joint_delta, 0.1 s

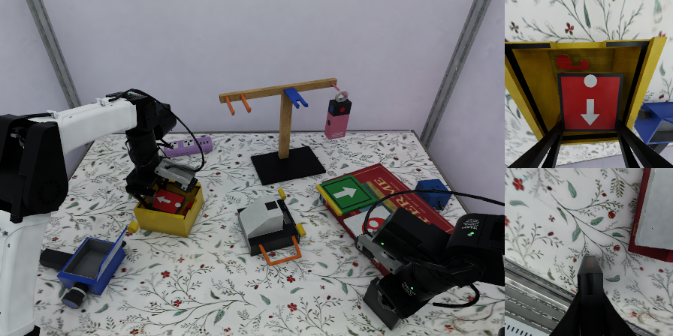R joints 52 64 35 -47 4 19, 137 -245 57, 21 14 -97, 54 -84 -1, 22. L joints -20 127 111 -76 0 83, 395 257 74, -5 2 -100, -97 23 5, 70. Camera -166 0 647, 76 2 -65, 1 -100 -1

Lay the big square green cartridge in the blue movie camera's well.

R500500500499500500485 L501494475537484485486
